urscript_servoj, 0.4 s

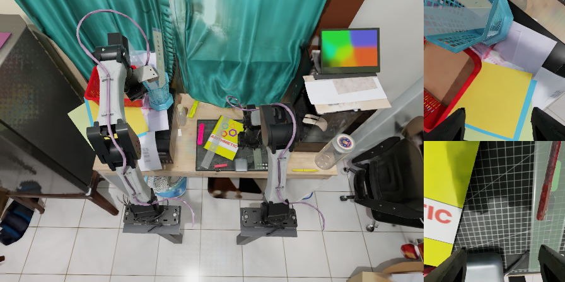R joints 8 128 67 -31 0 10, 345 -171 57, -3 0 -100, -4 -100 0, 58. L joints 10 108 115 -81 2 63, 401 283 386, 29 1 -96, -77 -59 -24, 53. Camera -154 3 1081, 46 0 -89, 2 -100 1
servoj([0.1375, 2.2346, 1.1748, -0.5376, -0.0020, 0.1763]) # right
rq_move(90) # right
servoj([0.1697, 1.8774, 2.0087, -1.4059, 0.0388, 1.1055]) # left
rq_move(104) # left

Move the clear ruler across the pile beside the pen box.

servoj([0.2816, 2.2039, 1.1798, -0.5532, -0.0090, 0.4665]) # right
servoj([0.3200, 1.7158, 1.8485, -1.3524, 0.1802, 1.0050]) # left
rq_move(75) # left
